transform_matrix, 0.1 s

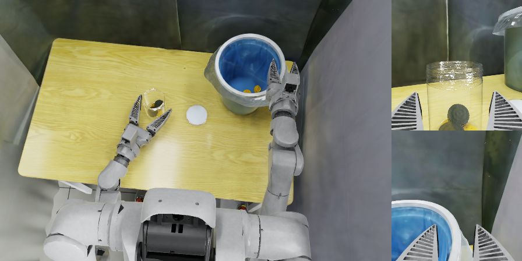R 571 -285 249, 92 -9 -37, -10 -100 0, 61. L 469 159 64, 93 -37 -7, -37 -93 0, 119. Camera -23 -31 1293, 31 2 -95, 8 -100 0
right matrix: 0.368 -0.098 0.925 0.571 -0.036 -0.995 -0.091 -0.285 0.929 0.000 -0.370 0.249; gripper: 0.061
left matrix: 0.063 -0.369 0.927 0.469 -0.026 -0.929 -0.368 0.159 0.998 -0.001 -0.068 0.064; gripper: 0.119

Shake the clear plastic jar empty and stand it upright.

right matrix: 0.332 -0.098 0.938 0.567 -0.035 -0.995 -0.092 -0.285 0.943 -0.002 -0.334 0.262; gripper: 0.062
left matrix: 0.070 -0.370 0.926 0.456 -0.026 -0.929 -0.369 0.163 0.997 0.002 -0.074 0.078; gripper: 0.120
